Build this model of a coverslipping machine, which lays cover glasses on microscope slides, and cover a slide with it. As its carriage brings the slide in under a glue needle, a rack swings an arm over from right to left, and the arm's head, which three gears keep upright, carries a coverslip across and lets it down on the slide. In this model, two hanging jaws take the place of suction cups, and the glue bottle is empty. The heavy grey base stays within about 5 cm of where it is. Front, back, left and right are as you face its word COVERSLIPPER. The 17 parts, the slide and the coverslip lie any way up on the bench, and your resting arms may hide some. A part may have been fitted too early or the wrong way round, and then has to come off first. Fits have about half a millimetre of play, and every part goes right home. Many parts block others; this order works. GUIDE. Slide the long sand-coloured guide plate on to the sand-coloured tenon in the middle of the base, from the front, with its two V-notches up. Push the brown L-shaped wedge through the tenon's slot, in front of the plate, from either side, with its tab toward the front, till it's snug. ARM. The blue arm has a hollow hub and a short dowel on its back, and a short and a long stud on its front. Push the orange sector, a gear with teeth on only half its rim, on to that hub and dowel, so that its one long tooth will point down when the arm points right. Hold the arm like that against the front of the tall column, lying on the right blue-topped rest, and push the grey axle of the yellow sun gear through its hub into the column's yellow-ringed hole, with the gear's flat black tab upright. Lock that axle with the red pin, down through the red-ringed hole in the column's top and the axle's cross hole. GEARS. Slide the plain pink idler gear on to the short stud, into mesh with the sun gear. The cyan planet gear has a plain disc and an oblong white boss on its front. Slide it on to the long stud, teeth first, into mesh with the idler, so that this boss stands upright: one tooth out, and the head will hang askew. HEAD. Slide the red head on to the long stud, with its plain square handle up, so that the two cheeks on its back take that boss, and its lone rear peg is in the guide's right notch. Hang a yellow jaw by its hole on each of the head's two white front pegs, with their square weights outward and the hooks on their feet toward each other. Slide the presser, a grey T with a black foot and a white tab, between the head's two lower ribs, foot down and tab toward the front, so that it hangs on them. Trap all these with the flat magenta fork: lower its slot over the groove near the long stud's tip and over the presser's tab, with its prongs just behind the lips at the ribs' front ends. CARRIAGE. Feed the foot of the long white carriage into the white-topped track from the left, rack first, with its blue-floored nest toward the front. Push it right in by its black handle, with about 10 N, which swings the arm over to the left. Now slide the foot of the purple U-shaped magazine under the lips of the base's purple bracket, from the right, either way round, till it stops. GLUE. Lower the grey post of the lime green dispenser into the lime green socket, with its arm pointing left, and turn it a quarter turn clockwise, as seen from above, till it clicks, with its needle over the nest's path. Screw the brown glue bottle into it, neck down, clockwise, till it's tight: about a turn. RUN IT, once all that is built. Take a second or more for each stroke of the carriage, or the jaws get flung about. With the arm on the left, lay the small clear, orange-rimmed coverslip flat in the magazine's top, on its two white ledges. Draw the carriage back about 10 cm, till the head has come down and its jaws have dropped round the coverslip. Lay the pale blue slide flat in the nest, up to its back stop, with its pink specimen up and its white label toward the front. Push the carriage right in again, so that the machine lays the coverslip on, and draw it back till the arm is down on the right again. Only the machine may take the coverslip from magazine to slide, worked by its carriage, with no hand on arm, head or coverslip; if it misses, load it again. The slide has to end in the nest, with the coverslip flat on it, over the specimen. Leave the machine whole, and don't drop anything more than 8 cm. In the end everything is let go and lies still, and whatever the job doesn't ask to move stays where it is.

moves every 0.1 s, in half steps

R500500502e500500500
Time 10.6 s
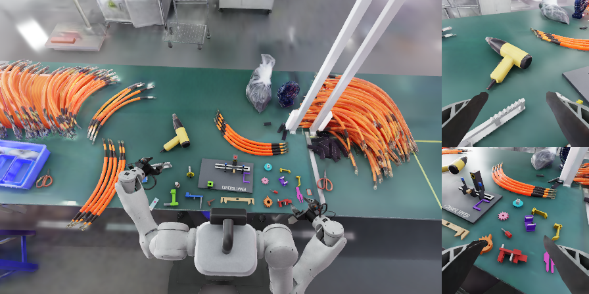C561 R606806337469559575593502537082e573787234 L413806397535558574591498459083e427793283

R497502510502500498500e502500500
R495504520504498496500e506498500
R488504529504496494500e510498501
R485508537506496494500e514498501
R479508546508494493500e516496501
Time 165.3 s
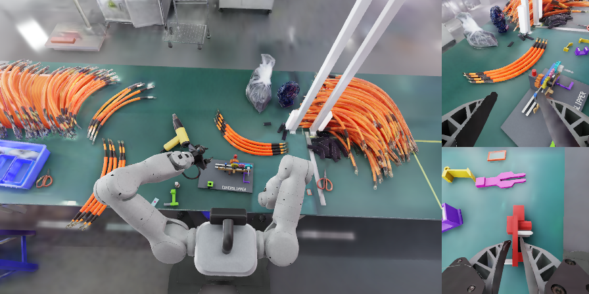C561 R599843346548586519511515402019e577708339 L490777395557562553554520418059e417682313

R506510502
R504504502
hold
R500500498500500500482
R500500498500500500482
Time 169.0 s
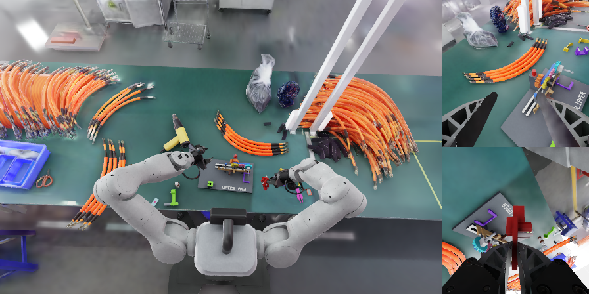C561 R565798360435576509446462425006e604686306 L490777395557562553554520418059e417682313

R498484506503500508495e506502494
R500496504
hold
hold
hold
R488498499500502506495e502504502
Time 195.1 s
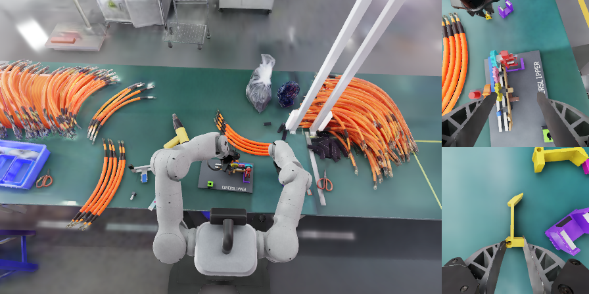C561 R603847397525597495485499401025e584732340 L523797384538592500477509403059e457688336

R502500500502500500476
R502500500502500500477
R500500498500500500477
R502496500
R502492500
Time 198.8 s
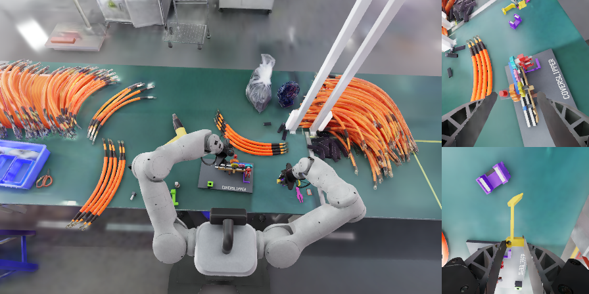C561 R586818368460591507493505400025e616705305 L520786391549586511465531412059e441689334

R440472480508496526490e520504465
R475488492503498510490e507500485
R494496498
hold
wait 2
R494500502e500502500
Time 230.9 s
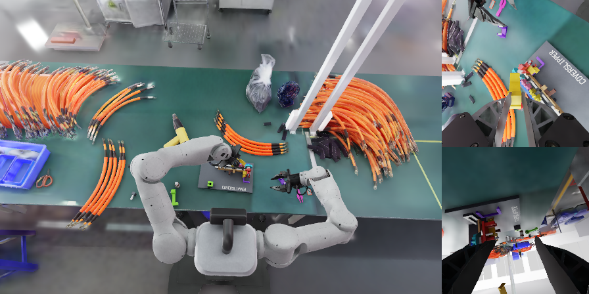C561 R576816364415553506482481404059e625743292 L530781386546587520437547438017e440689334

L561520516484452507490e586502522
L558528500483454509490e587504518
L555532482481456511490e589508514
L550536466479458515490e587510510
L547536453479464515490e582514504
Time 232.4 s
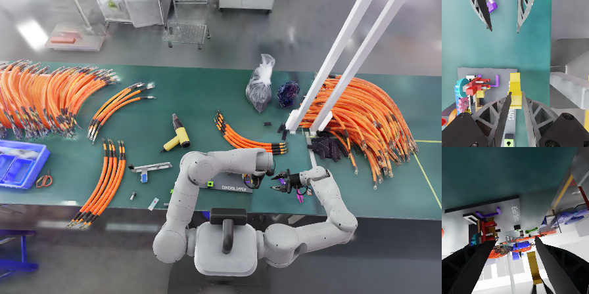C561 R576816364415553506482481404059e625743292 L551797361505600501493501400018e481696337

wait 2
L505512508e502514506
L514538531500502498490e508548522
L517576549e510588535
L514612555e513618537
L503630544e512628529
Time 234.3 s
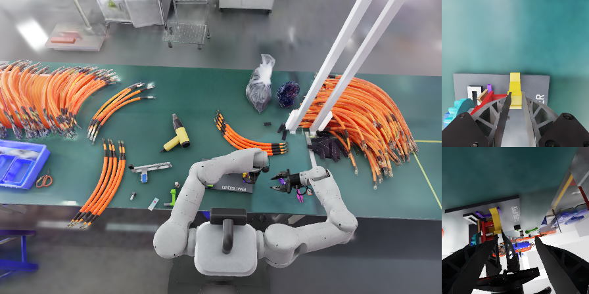C561 R576816364415553506482481404059e625743292 L552826378505600501493501400018e486726343

L501500512
L500500506
Le512496495
Le510496495
L498498506
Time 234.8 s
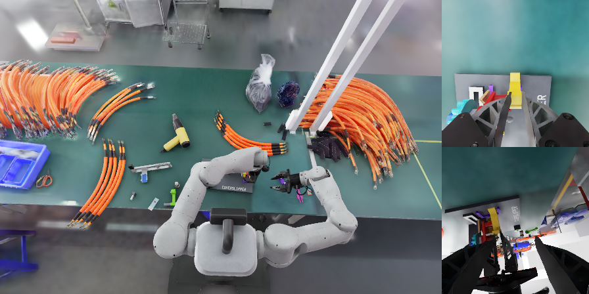C561 R576816364415553506482481404059e625743292 L553826379505600501493501400018e488726343

L498498504
hold
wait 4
L500500502
L500502504
L500502506
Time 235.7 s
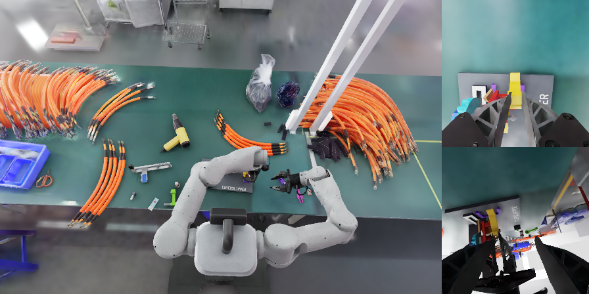C561 R576816364415553506482481404059e625743292 L552826380505600501493501400018e488726343

L502502504
L502502504
L502502504
L500502504
hold
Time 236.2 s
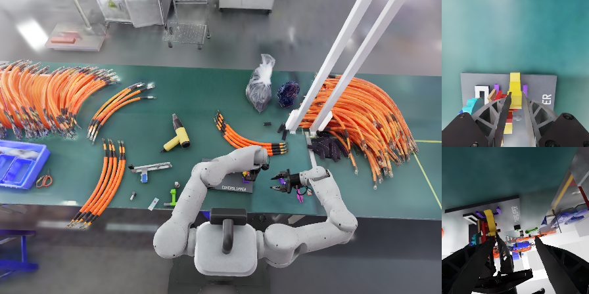C561 R576816364415553506482481404059e625743292 L552826382505600501493501400018e489726342

hold
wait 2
L502500504
L503500510
L501500512
L501502508
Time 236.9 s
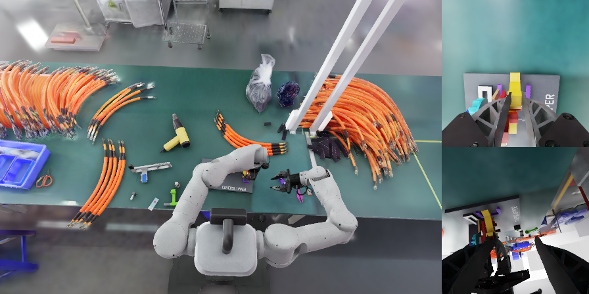C561 R576816364415553506482481404059e625743292 L553826384505600501493501400018e490727342

L500502506
L500500506
L500500506
L500502506
L500500506
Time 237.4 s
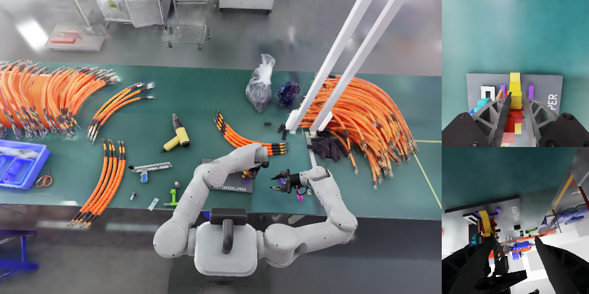C561 R576816364415553506482481404059e625743292 L553826385505600501493501400018e491728341

L499500508
L498500506
L498500504
L498500504
L498500504
L498500504
L498500504
L498500504
hold
L500500502500500502523
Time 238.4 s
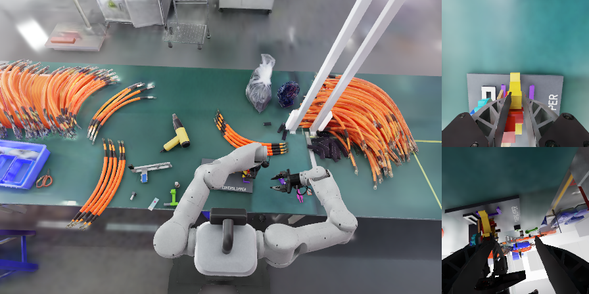C561 R576816364415553506482481404059e625743292 L553826385505600501493501400020e492729341

L500500500500500500523
L500500498500500498518
L502498494
L502480498
L502466498
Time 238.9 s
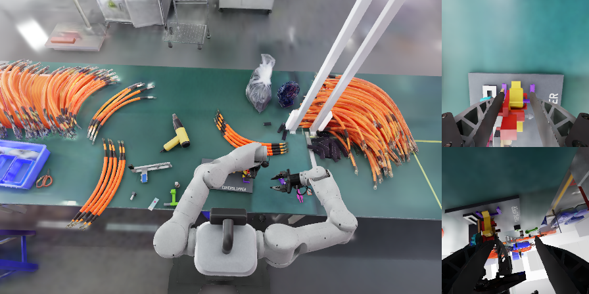C561 R576816364415553506482481404059e625743292 L553824386505600501492501400039e491727341

L500458498
L500458498
L500460498498500500507
L500462498500500500507
L502464498500500500510
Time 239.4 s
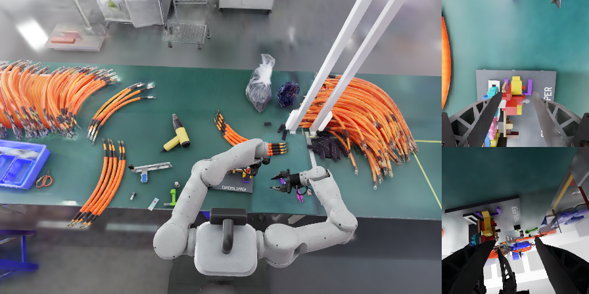C561 R576816364415553506482481404059e625743292 L552815386505600501492502400047e489721341

L502462498498500500507
L500464498498500500510
L502464498500500500507
L502478498
L502490498
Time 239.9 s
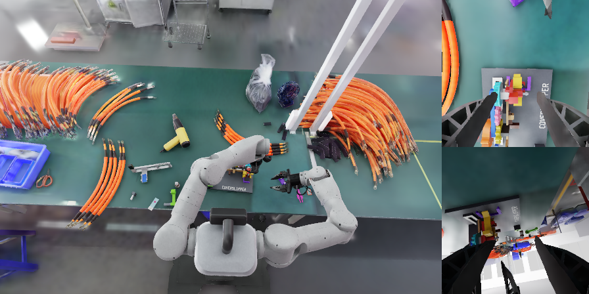C561 R576816364415553506482481404059e625743292 L552808386504600501492502400058e489716341

L502498496
L502498496
L502498496
L502498496
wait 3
L492500505e492496503
L471500516502496500500e480490507
L440500532506490504500e461478513
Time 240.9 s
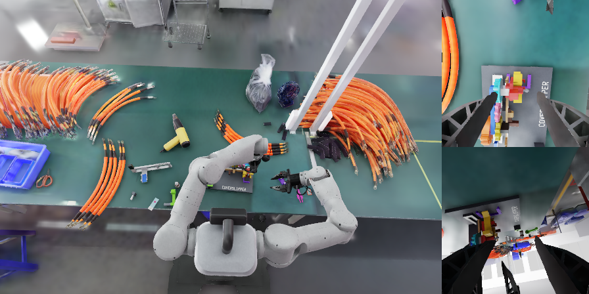C561 R576816364415553506482481404059e625743292 L549808387504600502494502400058e485714342

L407500547508486505500e445470514
L381500550508484505500e429462515
L355498550509480507500e414456510
L338496539506476506500e402452505
L329496522506472506500e393448495
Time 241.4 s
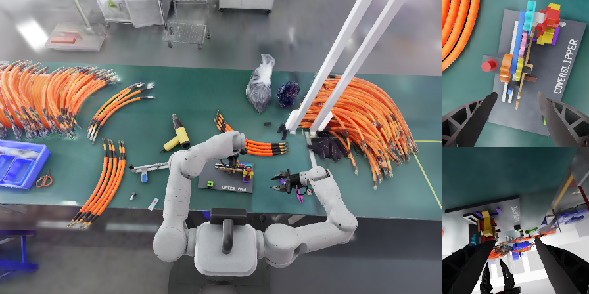C561 R576816364415553506482481404059e625743292 L515809398498600509512509401058e466705344

L326496502504470504500e389450486
L330498480502468502500e386454476
L343502461500468498500e385460466
L364504441498468496500e391468459
L387506430496470496500e401476455
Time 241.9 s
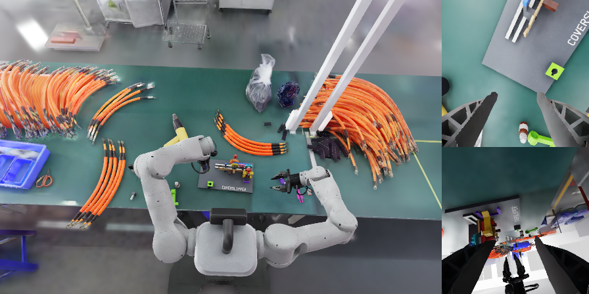C561 R576816364415553506482481404059e625743292 L476810389495600509539510408058e439695337

L410508422496474494500e411484454
L435508424495478492500e423490455
L455508433495482492500e437496460
L472506450496488494500e456500471
L486504469498492496500e475500482
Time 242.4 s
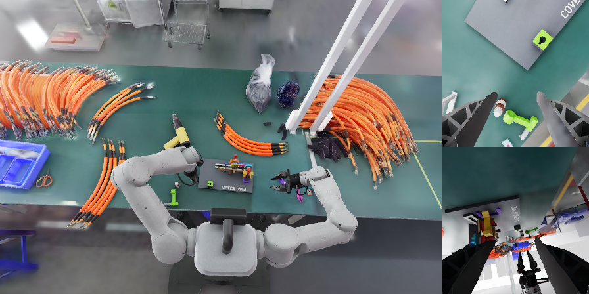C561 R576816364415553506482481404059e625743292 L463812373499600504554504416058e423693328

L495500488e489500493
hold
hold
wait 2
L477502512502494500500e490504495
L417510540506478498500e463514481
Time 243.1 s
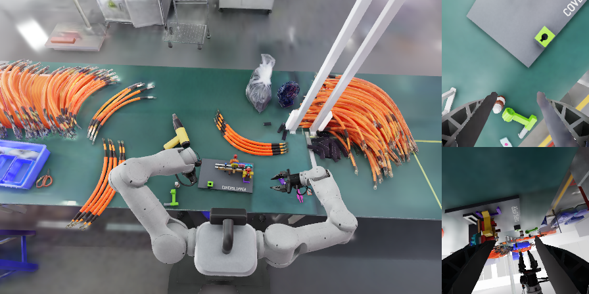C561 R576816364415553506482481404059e625743292 L459812374500600505558504418058e419694325

L332522562510458495500e431530461
L255540547508444497500e410546440
L205562498504438502500e403560425
L201582437500440504500e410568416
L235590386494448502500e426568417
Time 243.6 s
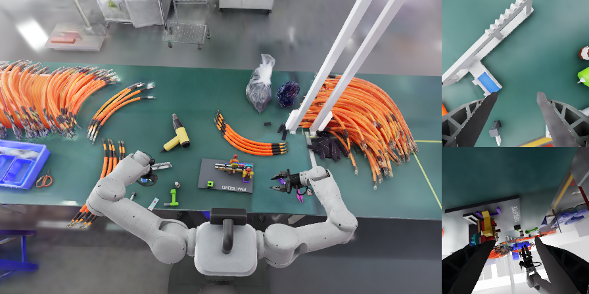C561 R576816364415553506482481404059e625743292 L394826373496600509588508453058e399706311

L301582372490460503500e447560432
L381554404492476503500e469540456
L457522459496490500500e489516481
L492502495
hold
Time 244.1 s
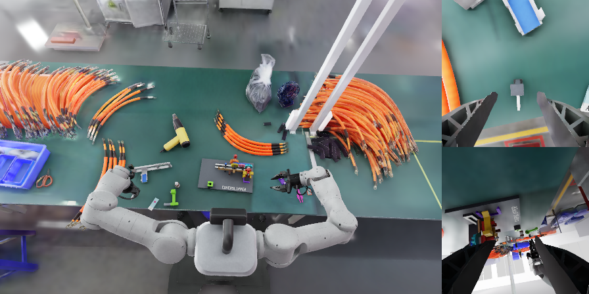C561 R576816364415553506482481404059e625743292 L373835358494600503594507467058e393713302

hold
hold
R501500508500500498500e499500508
R506502530497502492500e494496526
R516500557497504486500e487490547
R525492574497504482500e482482559
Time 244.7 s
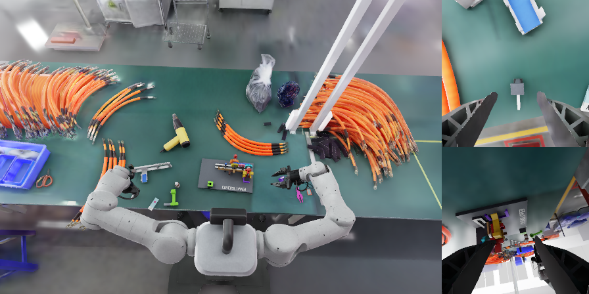C561 R578816371419558506478480405059e623741298 L373835358494600503594507467058e393713302

R536482580498506478500e480472562
R537474574500506478500e481468549
R528478550501504484500e488476533
R512490521502502494500e495488514
R504498504
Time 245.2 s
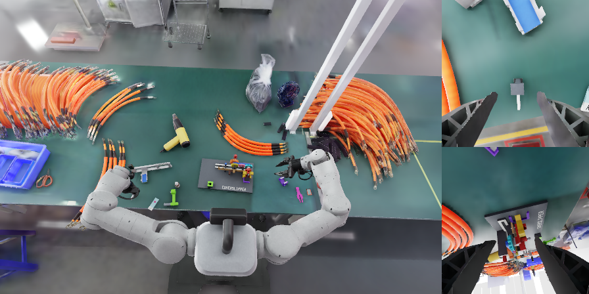C561 R584812383427568508473482405059e620736307 L373835358494600503594507467058e393713302

hold
hold
hold
L500502498502500498500e500498498
L501506492506500494500e500494496
L501506486509500491500e502486494
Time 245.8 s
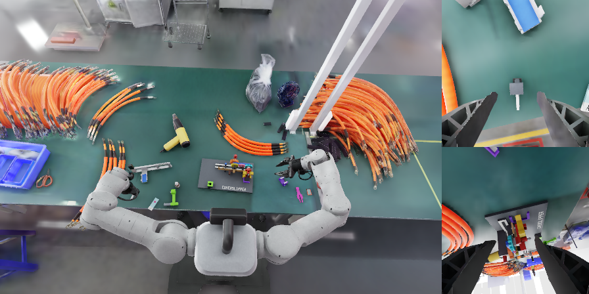C561 R585812383427568509473482405059e620736307 L373836357497600506594505467058e393712301

L500504478511500487500e501480492
L498500472515498487500e503478488
L490496471517494489500e503476486
L488490473515494491500e503478486
L487488479514494493500e501482488
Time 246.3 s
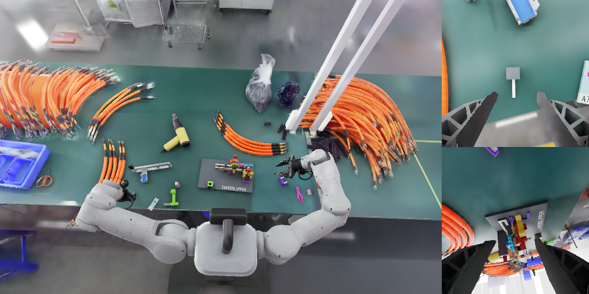C561 R585812383427568509473482405059e620736307 L372836350506598520595500470058e393707299

L491492487508496495500e501488492
L496496494e500496498
hold
hold
hold
hold
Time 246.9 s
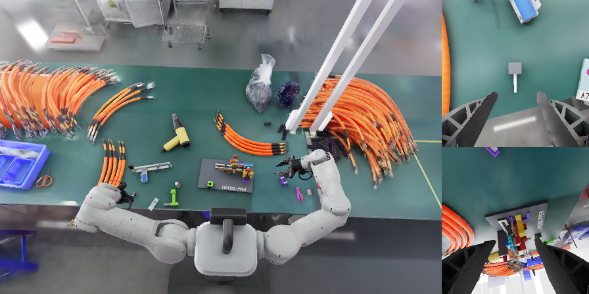C561 R585812383427568509473482405059e620736307 L371835349507597522596499471058e393707298

hold
L502520504502500498466
L505540510502500498466
L506548504500498498472
L504542502500498500489
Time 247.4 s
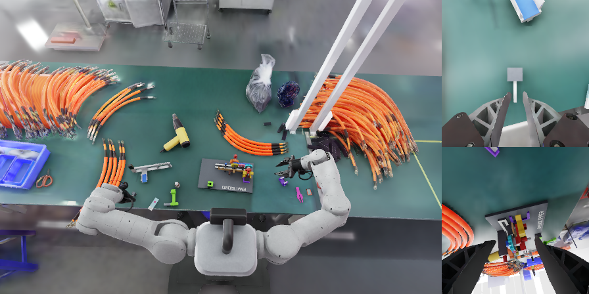C561 R585812383427568509473483405059e620736307 L372841351508597523596499471020e391713297

L502530500498500500495
L502522498
L500516498
L500514496
L500508496
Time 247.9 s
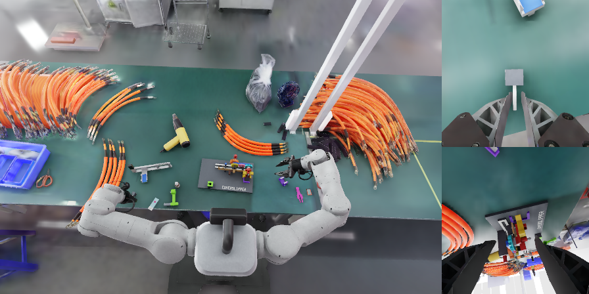C561 R585812383427568509473483405059e620736307 L372846352508597523596498471017e390718296

L500506496
L498504498500498500484
L498502496500498500483
L498502496
hold
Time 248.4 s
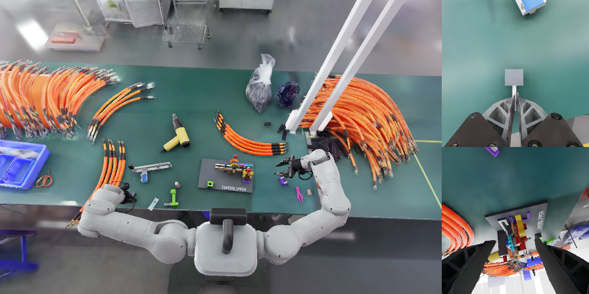C561 R585812383427568509473483405059e620736307 L372846352508597523596498472004e390717296

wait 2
L500498498
L500494498
L500472500
L500452504
L499442508
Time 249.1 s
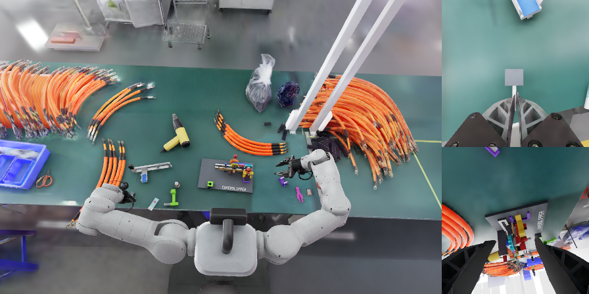C561 R585812383427568509473483405059e620736307 L372840351508597522596498472004e391712297

L498442506
L498464506
L498486506
hold
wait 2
L507498508e500498500
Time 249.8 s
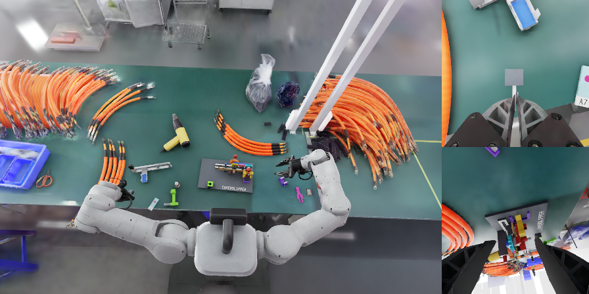C561 R585812383427568509473483405059e620736307 L372834352508597522596498472004e393706298

L524494530506496500497e502496504
L548486561514492499497e504492506
L576476583518490497497e507490510
L599464595518488493497e509486511
L619456596516488493497e511484513
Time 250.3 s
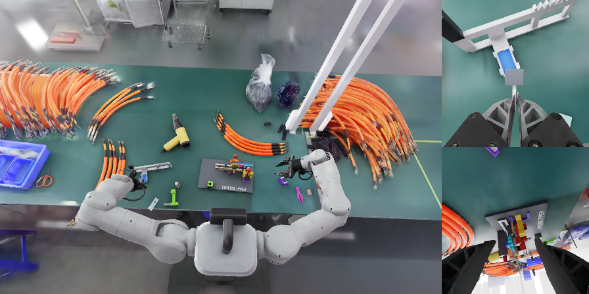C561 R585812383427568509473483405059e620736307 L389828371508593536598499482004e395704299

L634450585514488493497e511482513
L651446566509488491497e513482515
L657444541503492492497e515480515
L659444515498496494497e515480515
L655448487492500497497e515480515
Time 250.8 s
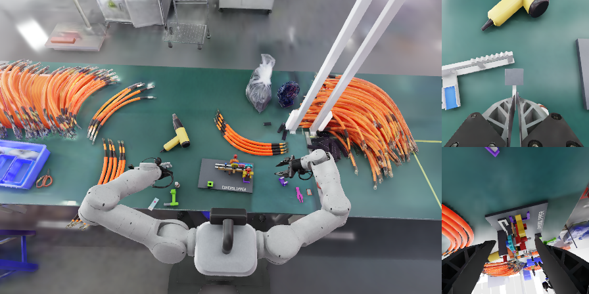C561 R585812383427568509473483405059e620736307 L427814382509591540600494492004e398699303

L646452462488506501497e515480513
L628456443486508503497e515482513
L608462432486510505497e515482511
L583468430487514509497e513486509
L562474436489514509497e511488507
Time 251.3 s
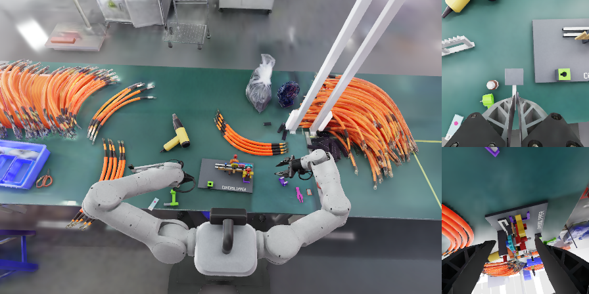C561 R585812383427568509473483405059e620736307 L454805366506596527599498486004e401695306

L543482451492510507497e508492505
L522490470496506506497e504496504
L509496489e502498502
L502500496
hold
